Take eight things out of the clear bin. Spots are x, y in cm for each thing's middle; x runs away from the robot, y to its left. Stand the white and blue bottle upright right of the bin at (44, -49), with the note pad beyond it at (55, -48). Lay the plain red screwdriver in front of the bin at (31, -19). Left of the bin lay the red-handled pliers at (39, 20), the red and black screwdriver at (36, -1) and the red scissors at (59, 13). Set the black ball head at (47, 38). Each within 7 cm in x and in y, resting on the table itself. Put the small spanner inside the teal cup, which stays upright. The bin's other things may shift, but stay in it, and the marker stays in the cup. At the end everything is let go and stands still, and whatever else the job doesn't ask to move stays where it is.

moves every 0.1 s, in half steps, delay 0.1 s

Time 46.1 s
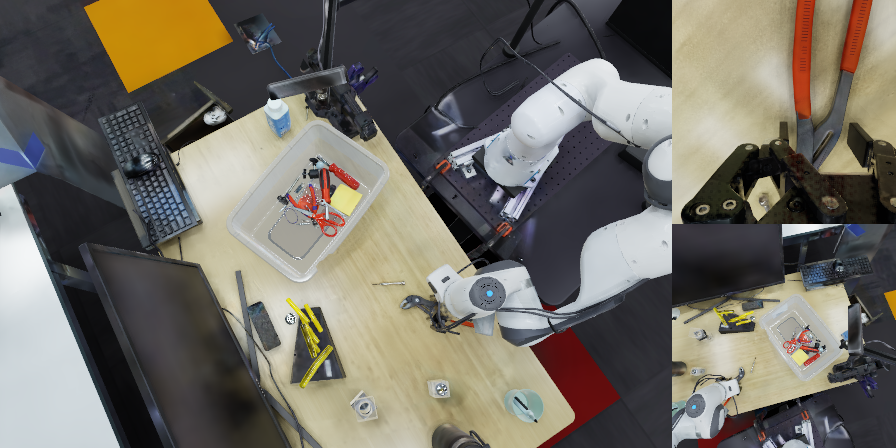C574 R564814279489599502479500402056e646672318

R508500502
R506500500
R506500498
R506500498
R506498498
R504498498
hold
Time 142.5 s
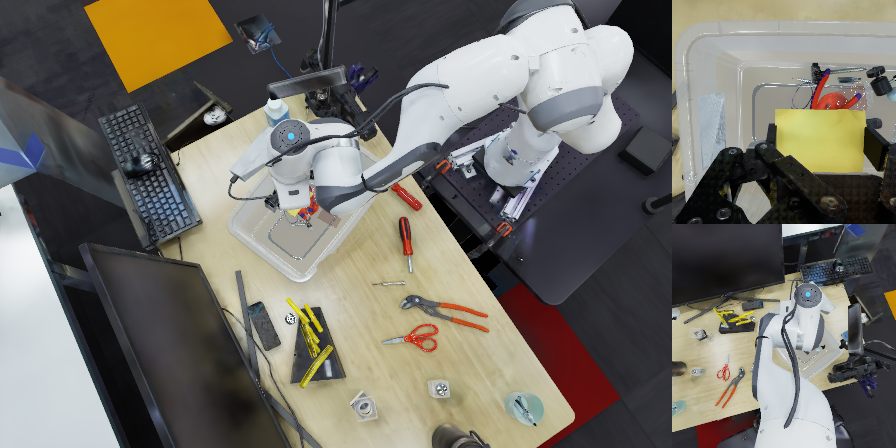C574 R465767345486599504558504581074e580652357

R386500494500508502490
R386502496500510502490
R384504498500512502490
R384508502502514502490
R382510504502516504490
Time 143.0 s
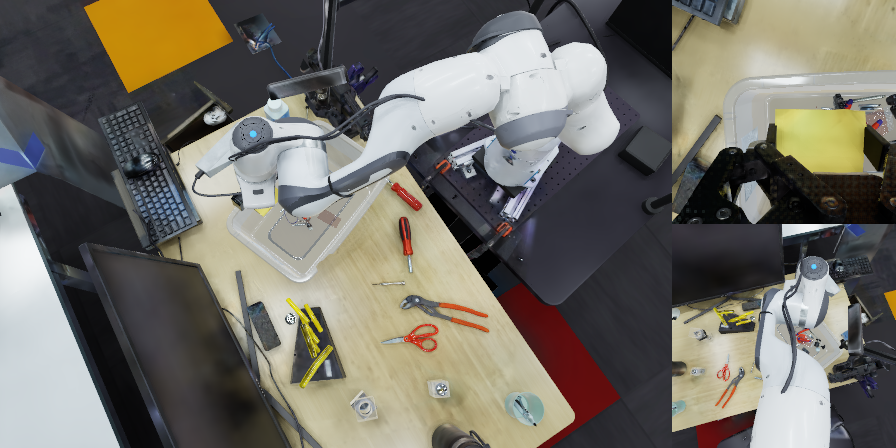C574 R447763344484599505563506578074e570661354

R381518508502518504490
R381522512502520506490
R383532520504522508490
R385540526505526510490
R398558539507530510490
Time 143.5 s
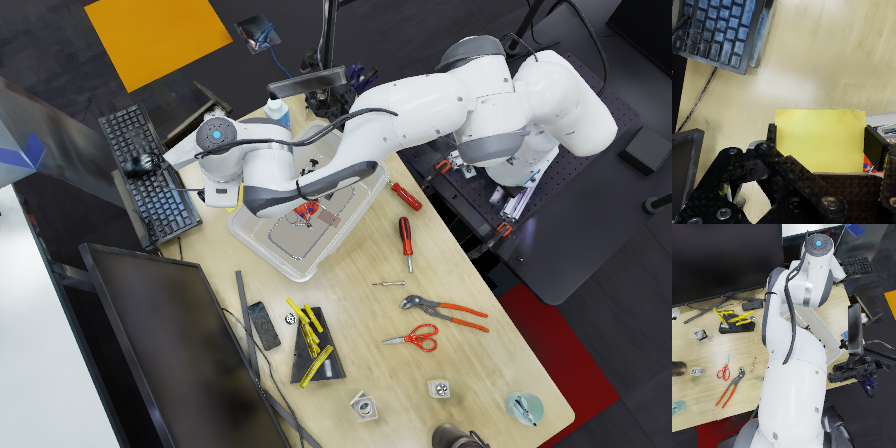C574 R428762347480598509573509568074e558676353

R409570550509534512490
R433584561513534513490
R451590568515534513490
R468592571515532513490
R480592571517530513490
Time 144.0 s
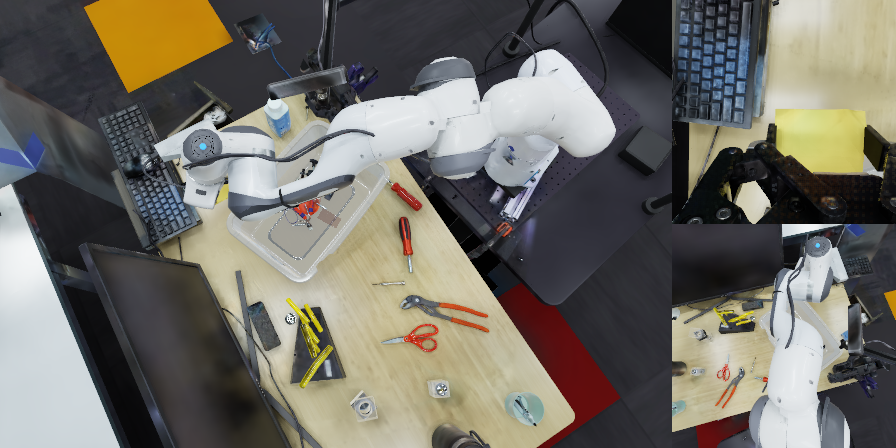C574 R418772355477596518584510553074e551689353

R492590572517530511490
R500590572518530509490
R510590573518528507490
R516590575518528505490
R524590575514526501490
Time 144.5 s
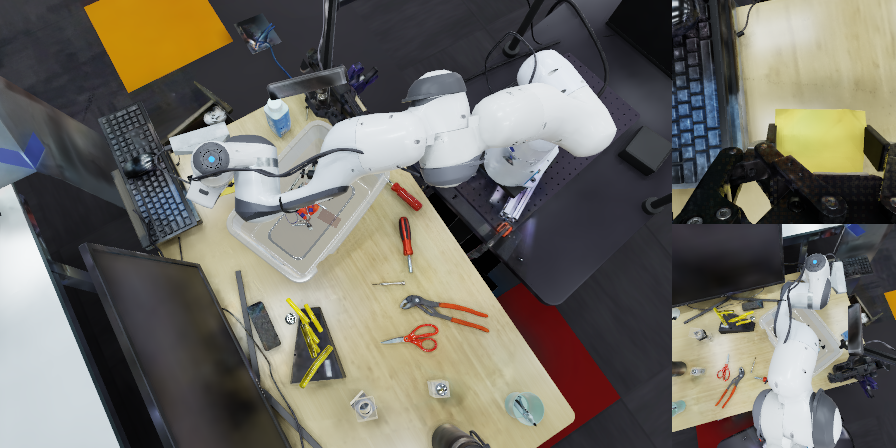C574 R418786365477593528592512536074e549696352

R530590574512524497490
R541588568504522490490
R549584560499518488490
R540564548497514488490
R540560538493512488490
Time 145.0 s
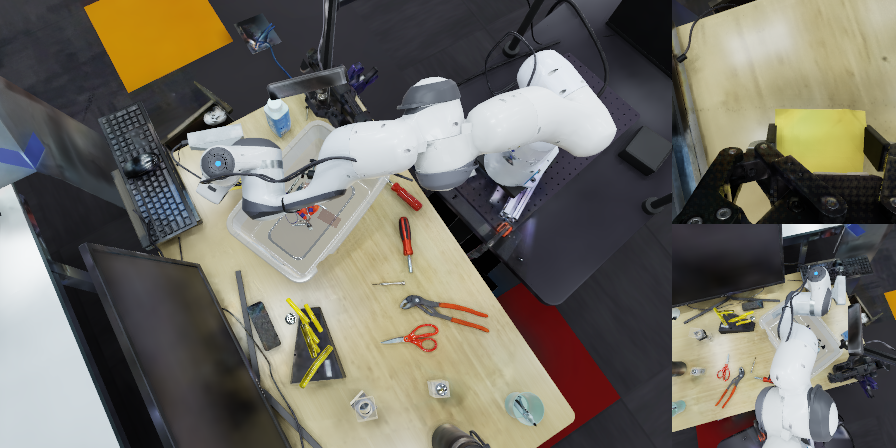C574 R424799375485593534597507523074e548701352

R537558528491510488490
R537560524491510490490
R529552521492506492490
R523552519494504494490
R519550517494504494490
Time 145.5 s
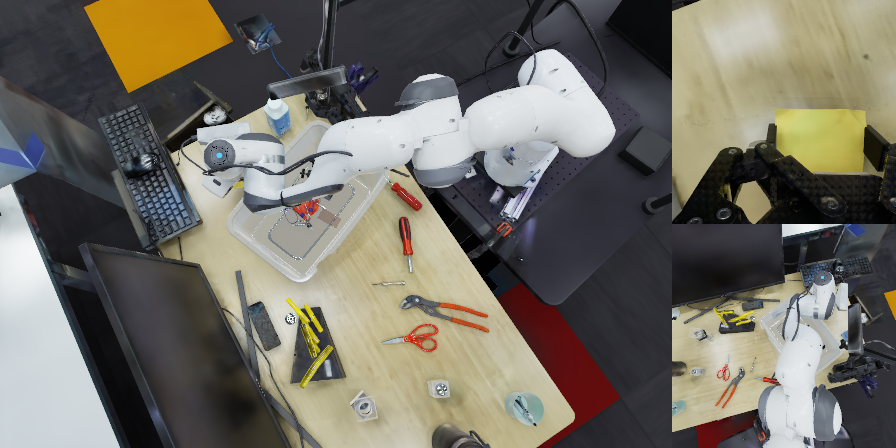C574 R430805379492595531598503518074e547702354

R517550515494502494490
R515550515496502494490
R511548515496502496490
R509548512
R505546512
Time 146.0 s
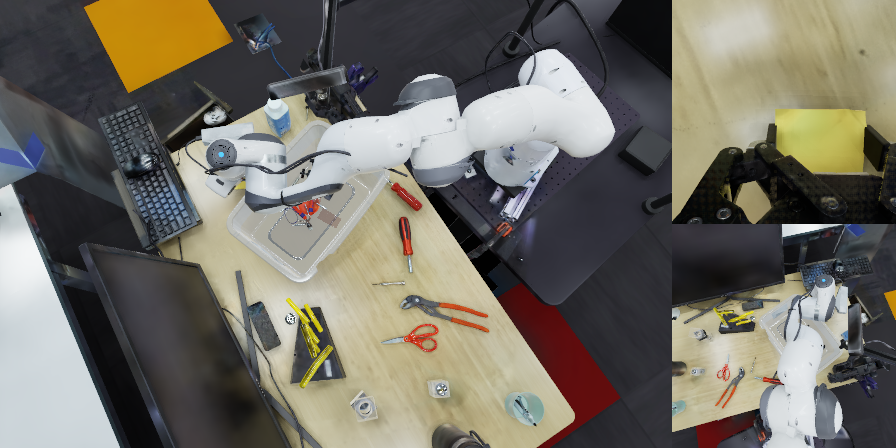C574 R432810379495595529599501516074e546703355

R503544512
R501538512
R499534512
R497530512
R495528512
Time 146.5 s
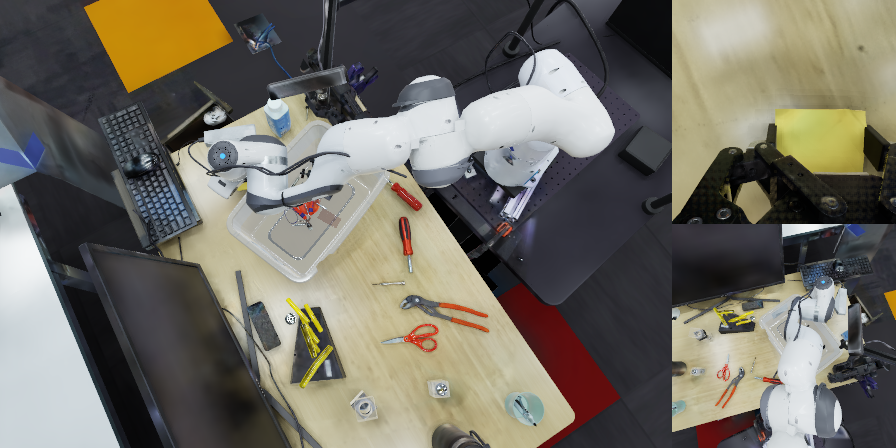C574 R433812379496596529599500516074e546704355

R495528512498500500514
R495528512498500500514
R496526510498500500514
R494518508498498500511
R494510502
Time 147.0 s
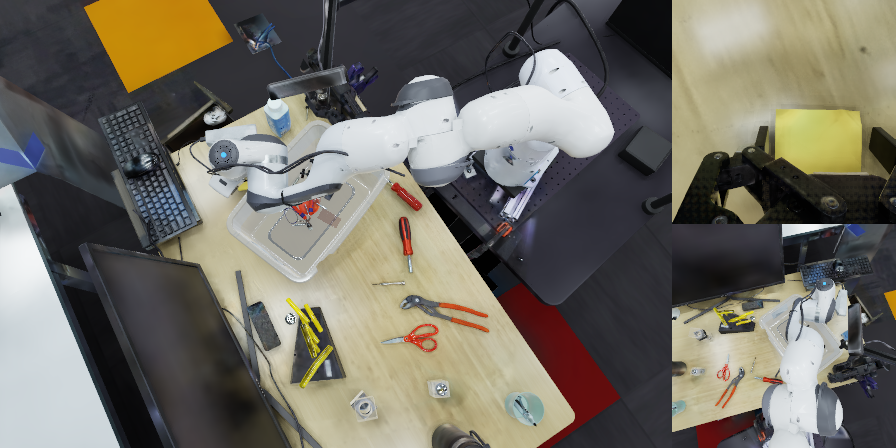C574 R433815381496596528599500515088e545705356

R496502498
R498496496
R500496496
R504496498
R506498500
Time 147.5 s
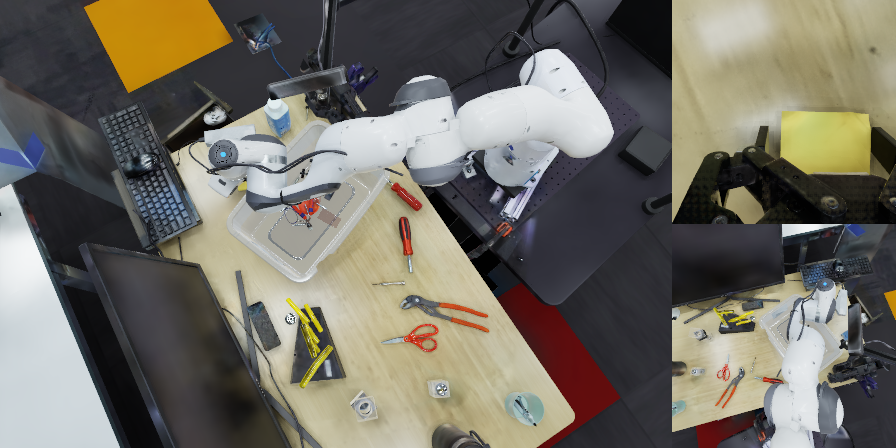C574 R432816381495596528599500516087e545707357

R506498500
R506498500
R506498500
R506498500
R506498500
R506498500
R504498500
R504498500
R504498500
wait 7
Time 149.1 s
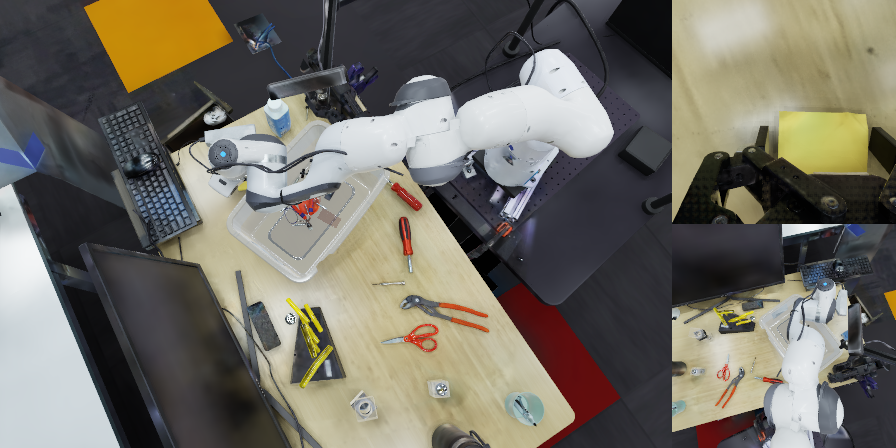C574 R432816381496596528599500516087e545707357

hold
hold
hold
hold
hold
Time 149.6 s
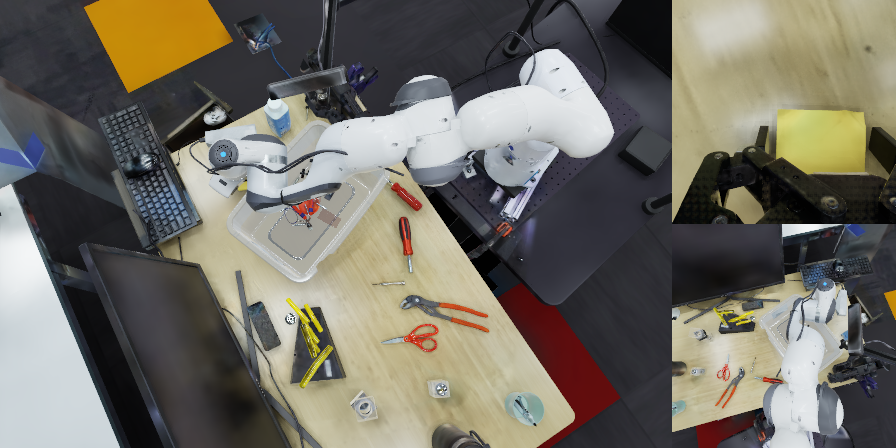C574 R433815380496596528599499516087e545705357

hold
R496486502
R496470502
R488434499506496498500
R480404499510490496500
R477386487518478493500
R473380479527468489500
R494378466527460489491
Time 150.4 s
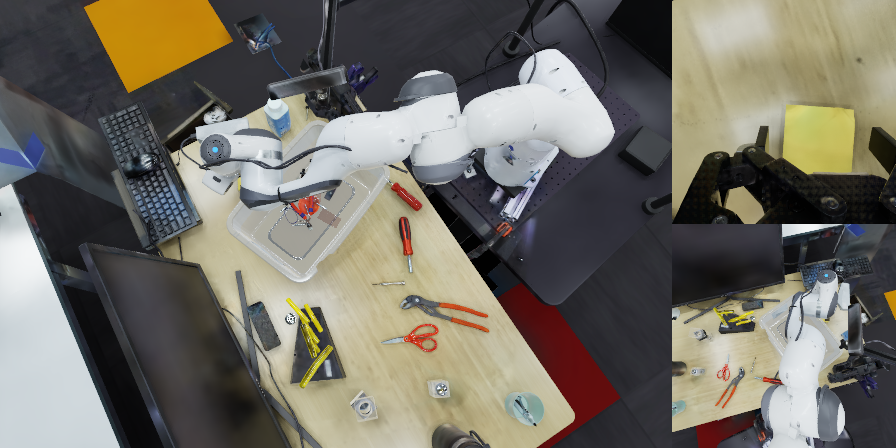C574 R430802379496595530597497522087e547700355

R514380457525456489491
R540380452521454489483
R564376451517454487491
R584392460515456487486
R592408468513454489494
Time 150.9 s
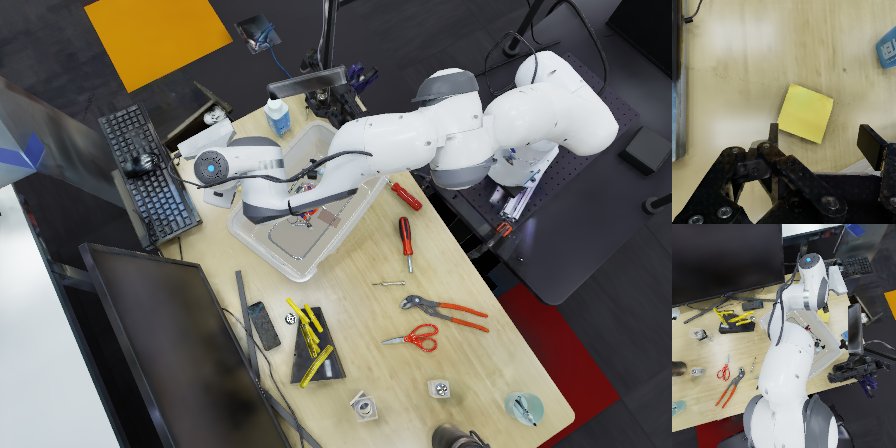C574 R434778367492592539585486551070e556686348

R595440481512452491491
R597466491510450493500
R596494501510450495494
R594508507510448495500
R591522513510448496500
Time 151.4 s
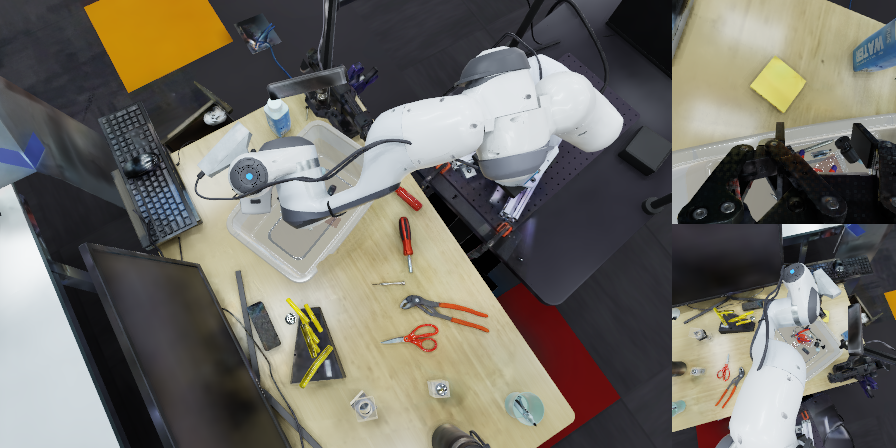C574 R449771363486590540567479571060e569668345

R589528514510448496500
R583534516508448498500
R579536516508448498500
R573540516508450500500
R567542515508452500500
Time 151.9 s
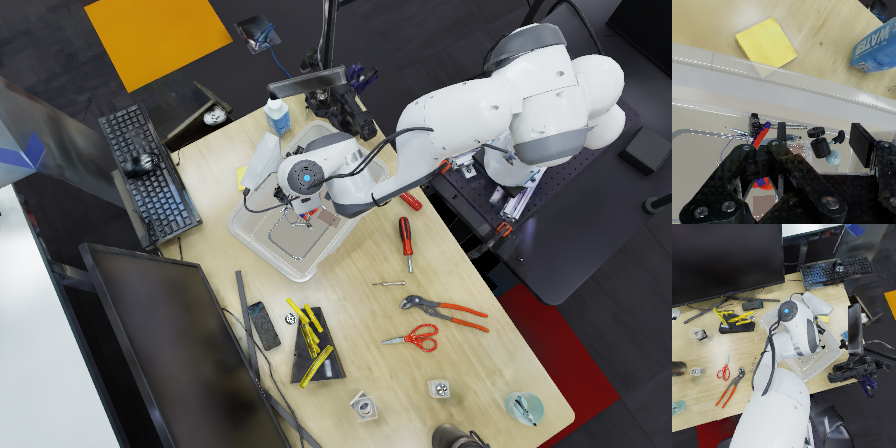C574 R466780366477589539541472587059e579658347

R561542515506456500500
R551538513506460500500
R536524510504468502500
R524516507504472504500
R516512503504474504500
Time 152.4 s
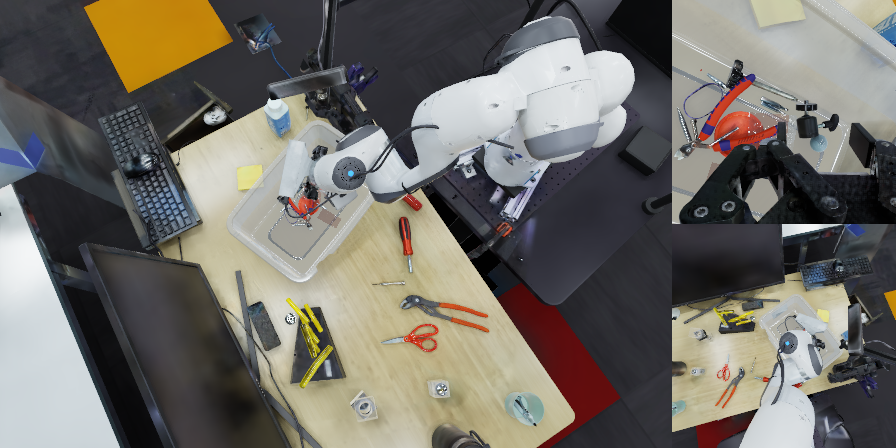C574 R480791370469588535518469593059e582655347

R510510502504476504500
R504508502504480504500
R498506502504482504500
R492504502506486504500
R488504501506486504500
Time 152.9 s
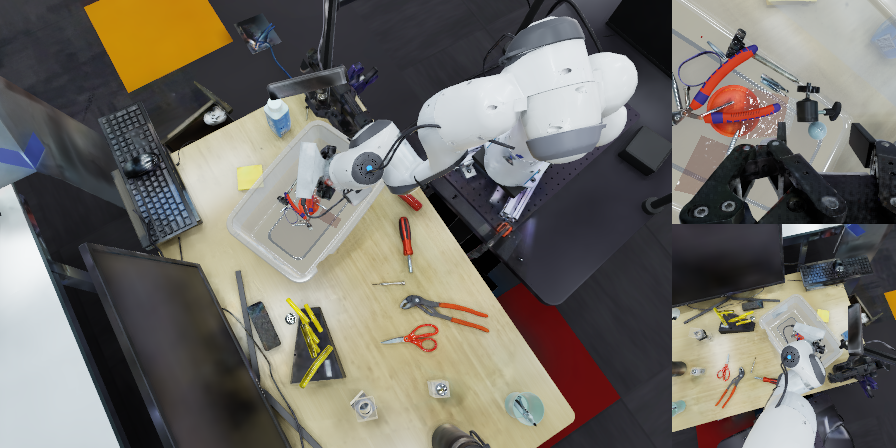C574 R485794371466588532509469595059e583655347

R486506501506486504500
R486508503506486504500
R488508505506486504500
R484504503506488504500
R480500501506490504500
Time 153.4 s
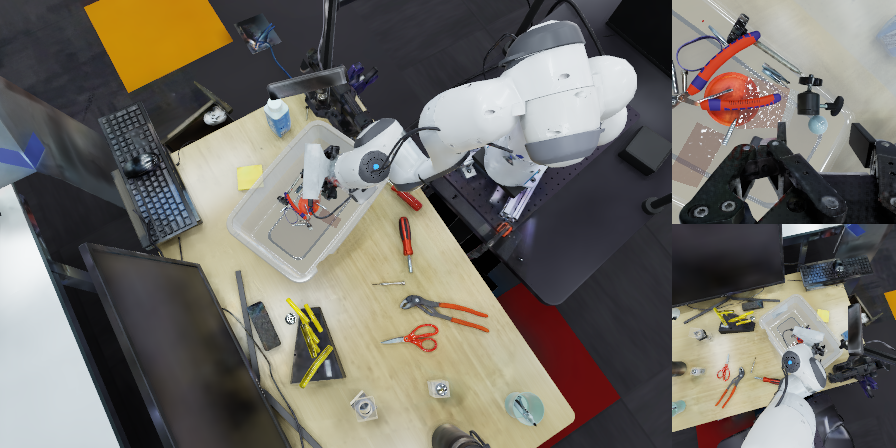C574 R487796371465588531505469595059e583656346

R476496499506492504500
R474494499504494504500
R474494499504494504500
R474494499504494504500
R476494499504494504500
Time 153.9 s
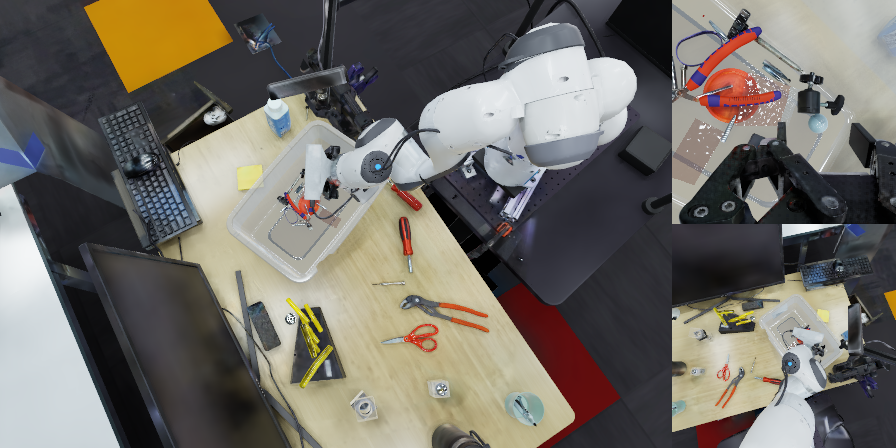C574 R487796371464588531503468595059e583656345

R478496499504496504500
R484498499
R490500500
R496502498
hold
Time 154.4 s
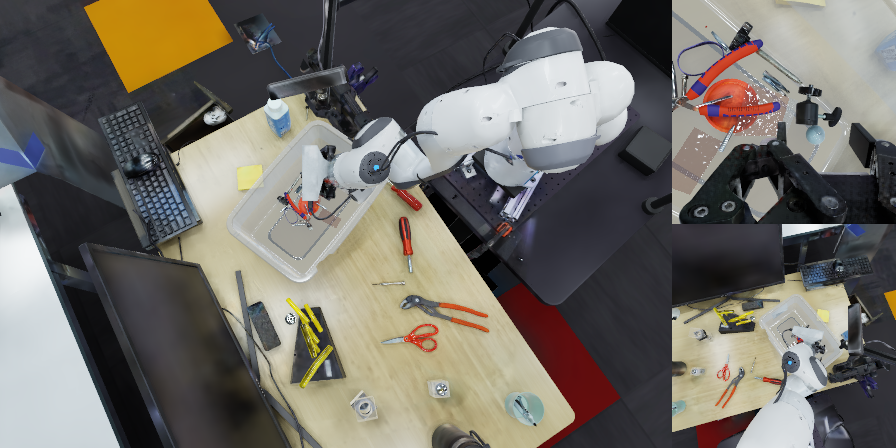C574 R484796371462587532501466594059e582657344

hold
hold
hold
hold
hold
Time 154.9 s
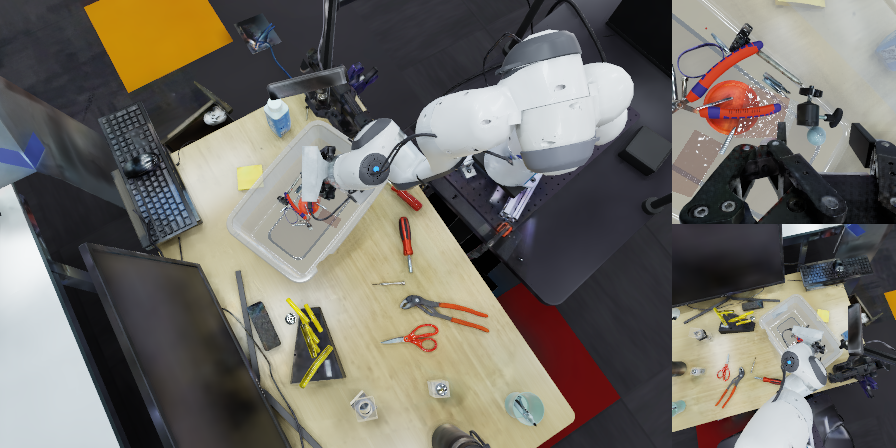C574 R484796371461587532502466594059e582658343

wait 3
R496500502494508496489
R490502504490516492489
R480508507485524485480
R470510509481530483490
R467518512483522485490
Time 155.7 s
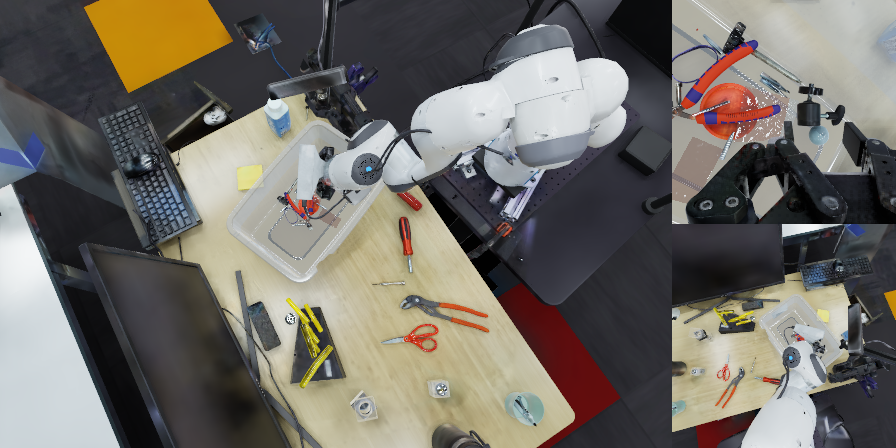C574 R483798372467589532509469595044e579658346

R471530517487512489500
R477550517492504494500
R481572517496502494500
R479578513
R475576511
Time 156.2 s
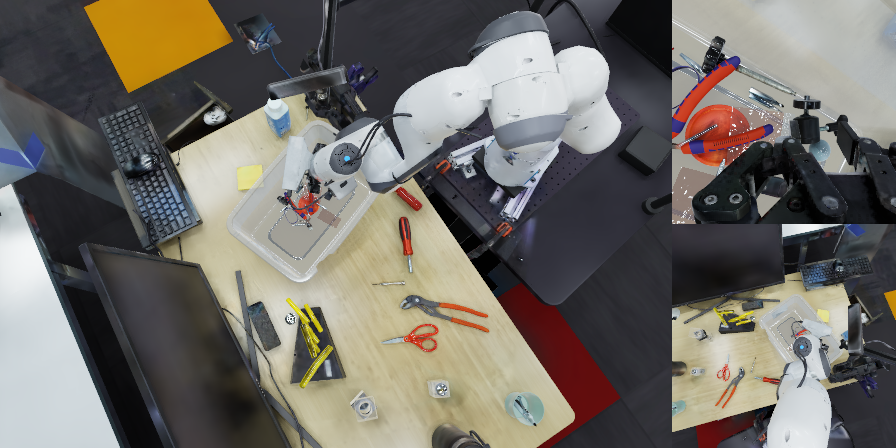C574 R479804376473592529515474595038e572660353

R478554507
R482534503
R486516497
R492508496
R496508496
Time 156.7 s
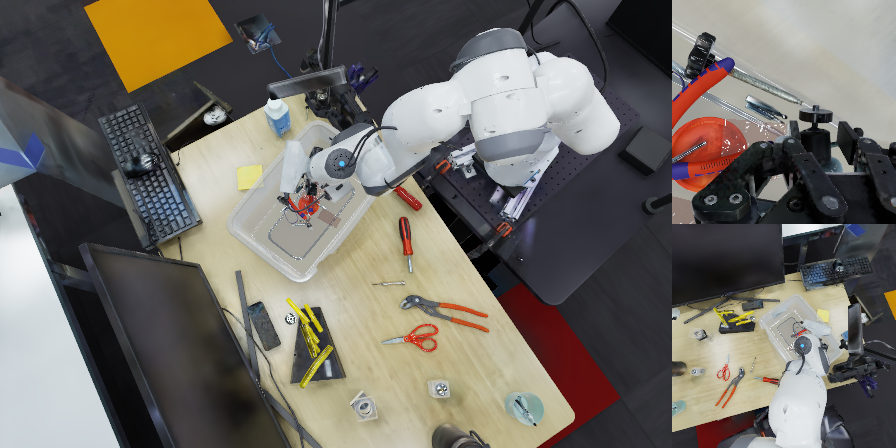C574 R477811378473591530515473595038e566666352

R496508496
R496508498
R498506498
R500506498
R502504498
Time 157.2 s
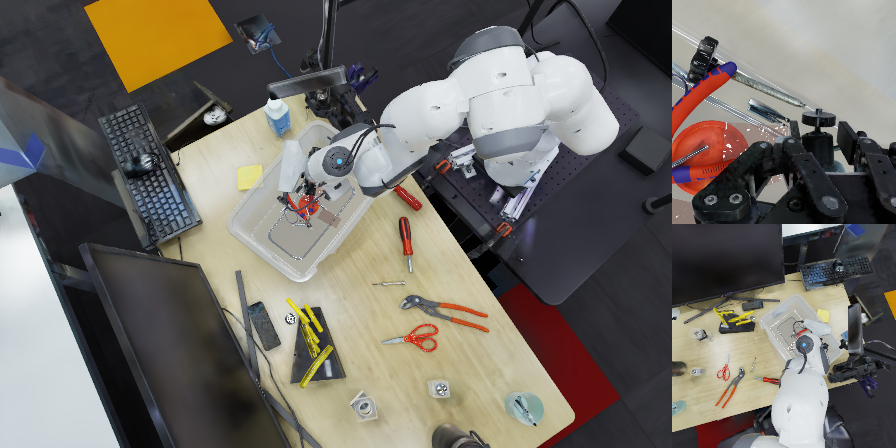C574 R476811377474592528514475596038e565666353

R502504498500500500462
R502504500500500500462
R502504500500500500463
R502502502500500500471
R502502502500500500471
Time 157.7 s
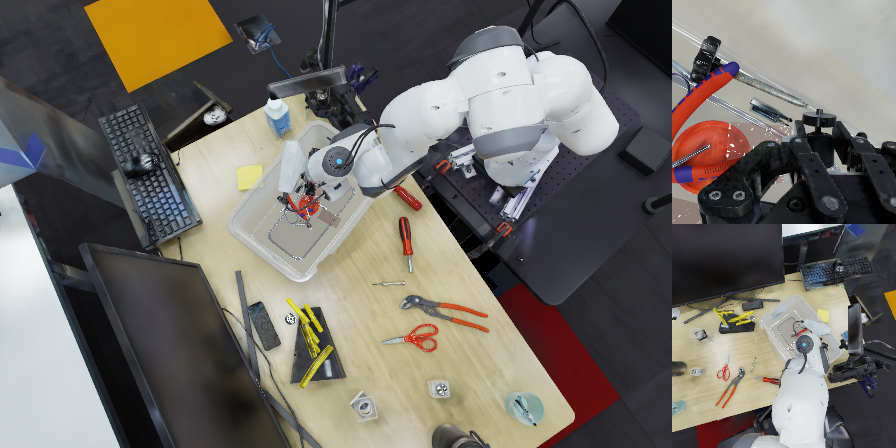C574 R476811377474592528514475596029e565666353

R502502502500500500471
R502502502
R502502502
R502502502
R502502502
R506486500
R508470496
R515440489
R521410479
R534370464
R548342452
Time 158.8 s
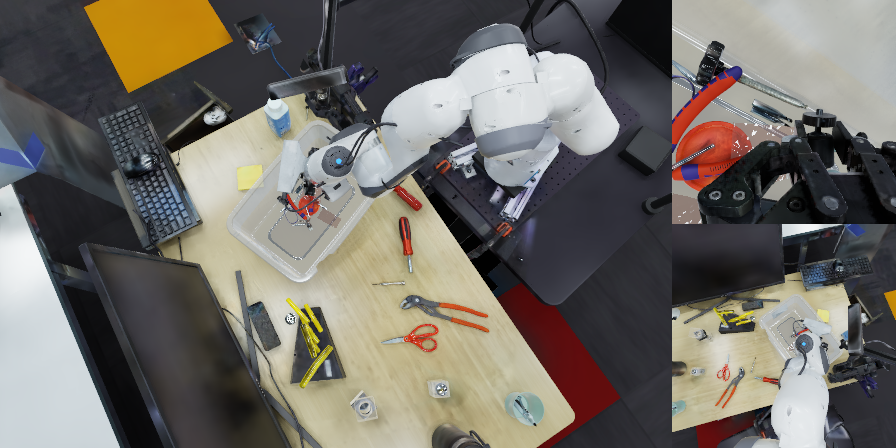C574 R476808376474592528514475596029e568664353

R548368460
R556374459
R560380461
R552396469
R545410472
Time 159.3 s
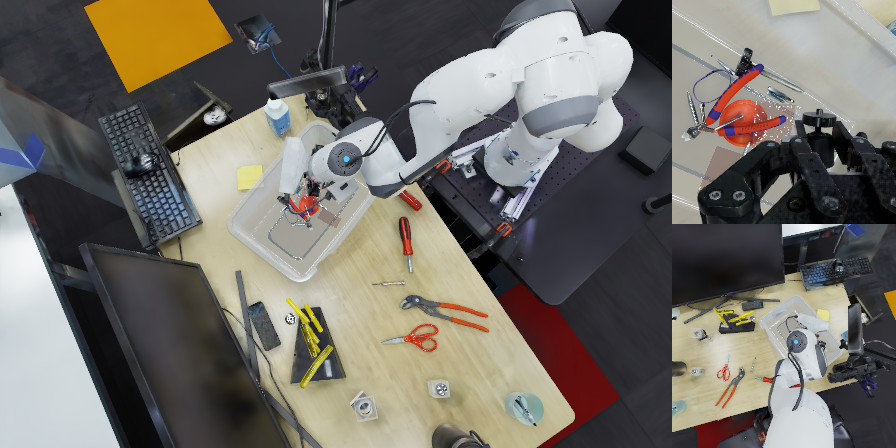C574 R480788368474592528513474596029e582652356

R537436484
R528458495
R522472503
R518480505
R516480503
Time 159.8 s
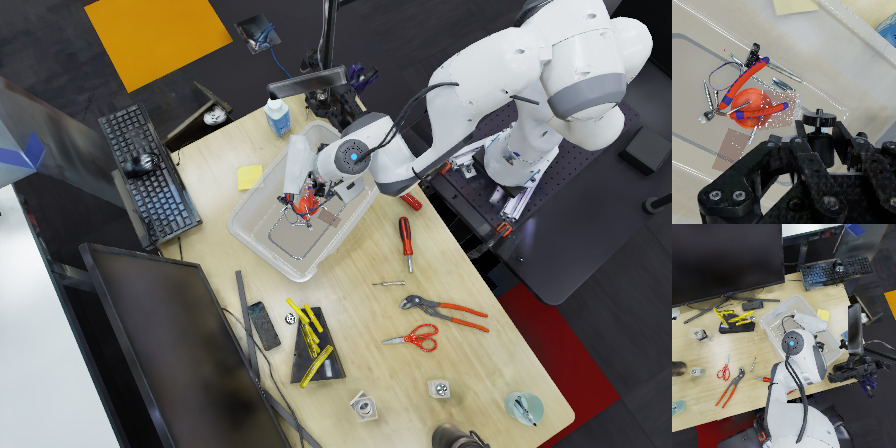C574 R484781365474592528513475596029e589646361

R514480499
R510482496
R506486496
R502494500
hold
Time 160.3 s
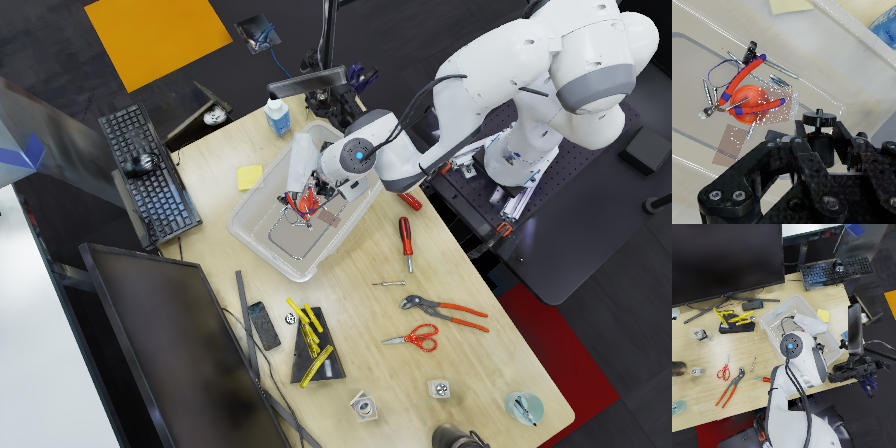C574 R485778365474592528514475596029e591645362

R498504502
R496504500
R496504500
R494504500
R494504500
R494504500
R494504500
R494504500
R502498490
R511490479500502500490
R528478459498504500490
R543466442496506500490
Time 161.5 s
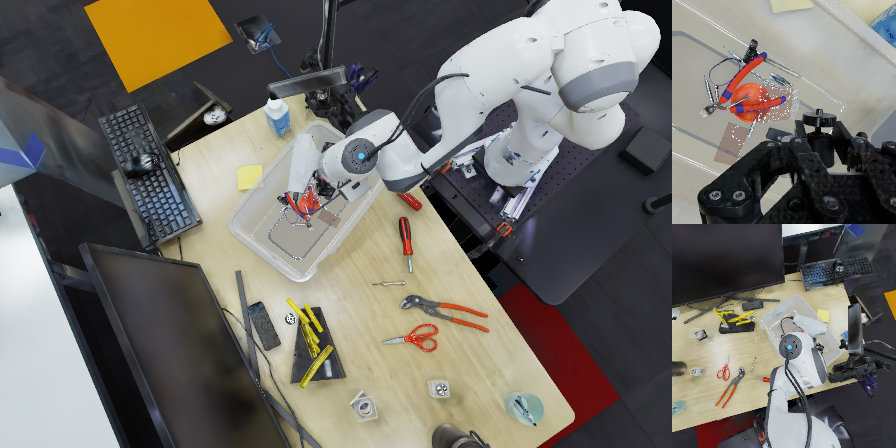C574 R486778364474592528515475596029e592644363

R557456431494506500490
R568452425492506500490
R576454426490504500490
R580460426488504499490
R582466428490504500490
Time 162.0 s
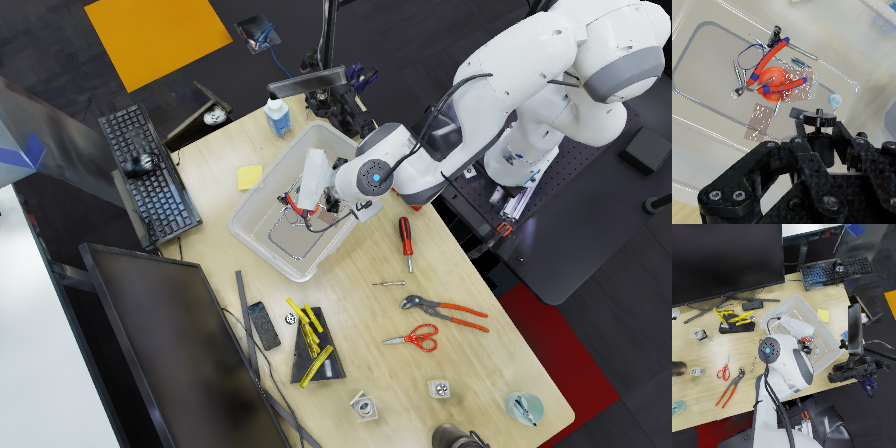C574 R494773351474592528519476595029e598642365

R582472428490504500490
R582478428492504500490
R580482426492504500490
R578486428492504498490
R578490428492504498490
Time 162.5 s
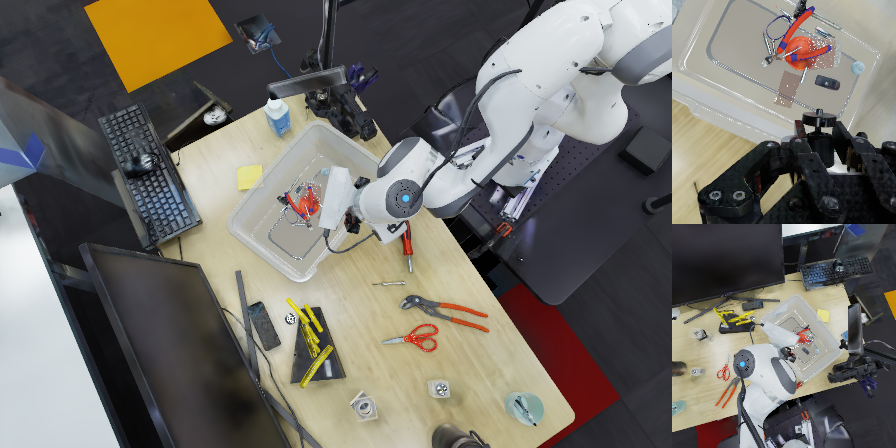C574 R506770336474593525522480596029e604639370

R578494430492506498490
R578498428492506498490
R580502428492506498490
R580504428492506498490
R580508428492506496490
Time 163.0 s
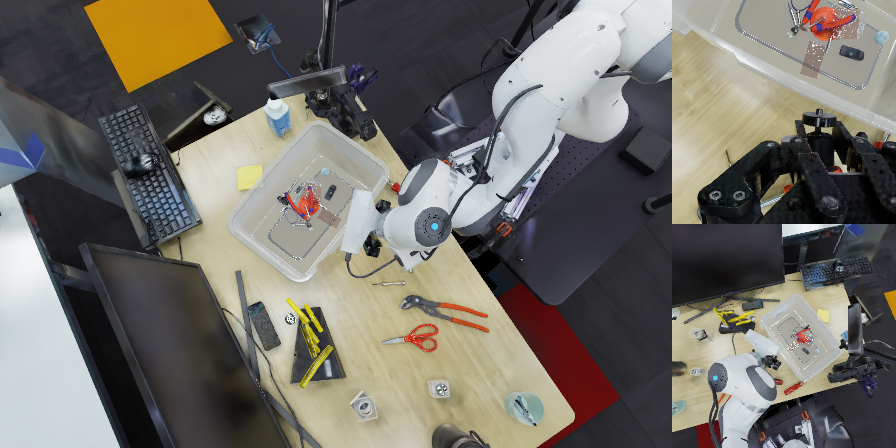C574 R517771322473593523524483596029e606639369

R580510428492506496490
R578516430494506496490
R576520430494506496490
R574528430496506496490
R572534429496508494490
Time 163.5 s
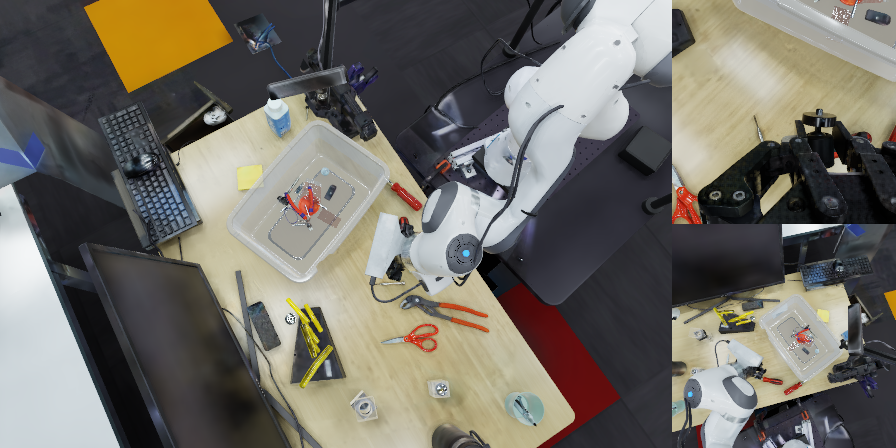C574 R531773307472594520527487596029e608639365

R568536429496508496490
R562538425496506496490
R558538421496506496490
R558538417496506496490
R556538417496506498490
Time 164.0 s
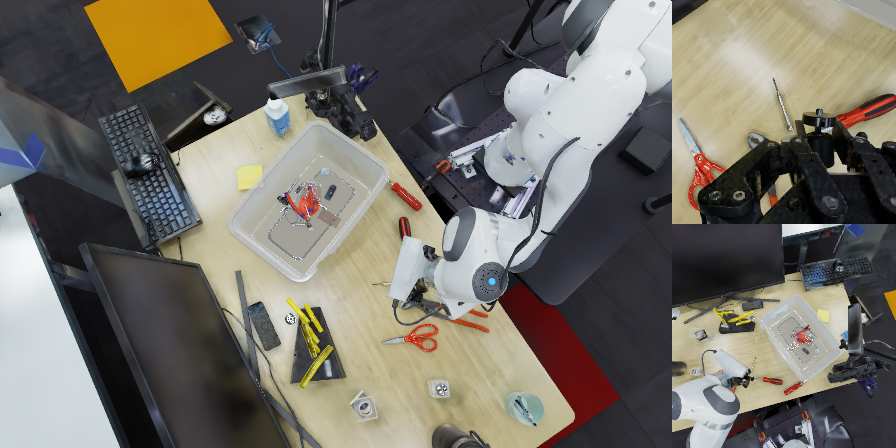C574 R542779297474594520529488595029e609641358

R556538415496506498490
R558540415494506498490
R558540415494506498490
R560538417496506496490
R560538417496506496490
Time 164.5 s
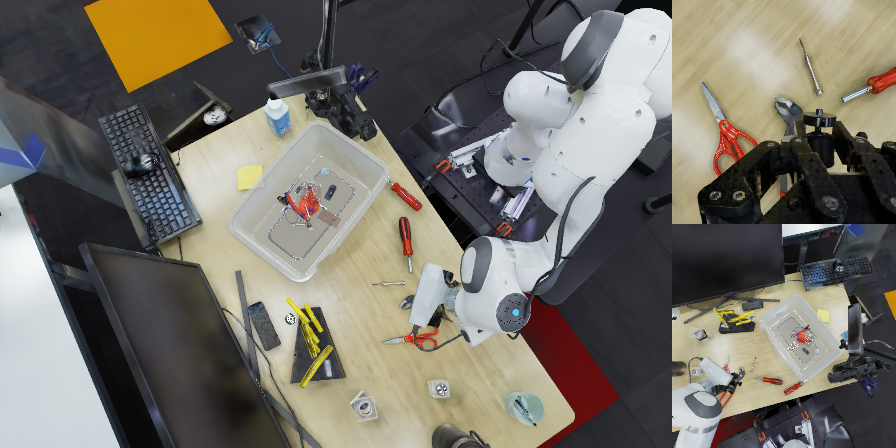C574 R553785283473594519531490594029e609644348

R560538417496506496490
R560538417496506498490
R562538419496506498490
R562538419496506496490
R564536419496506496490
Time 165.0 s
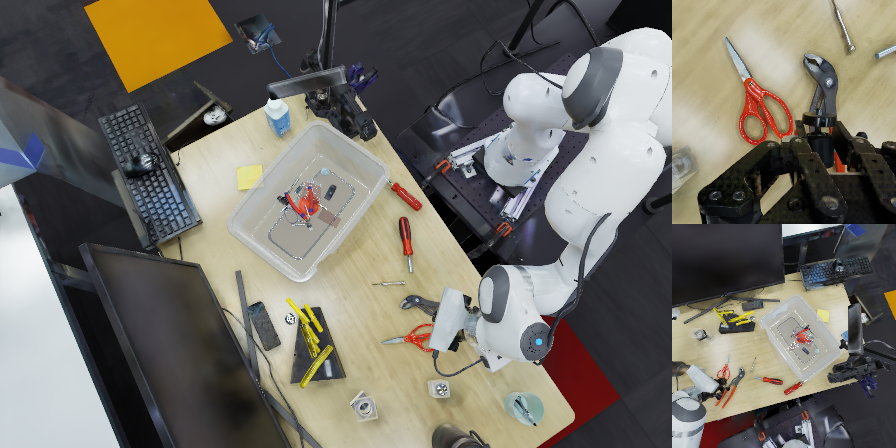C574 R564792269473595517533492594029e611649339

R562536419498506496490e523538439
R564534419498506498490e527540441
R566534419498506498490
R564532421498506498490
R562530425500506498490
